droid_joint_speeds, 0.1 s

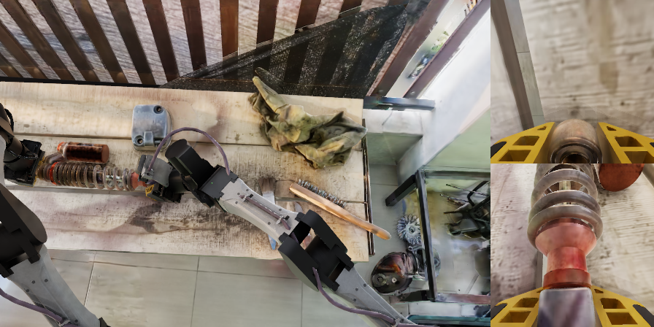R joints 50 161 136 -13 -26 -18, 384 272 10, 11 83 -55, 99 -14 -2, 24. L joints 30 140 120 -66 -6 -52, 415 574 17, 1 14 -99, 99 -14 -1, 31. Camera 69 18 904, 38 2 -92, 0 -100 -2

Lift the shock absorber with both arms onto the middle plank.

[0.00, 0.01, 0.03, -0.04, 0.00, 0.00, 1.00, 0.01, -0.02, -0.04, 0.02, 0.01, 0.01, 1.00]
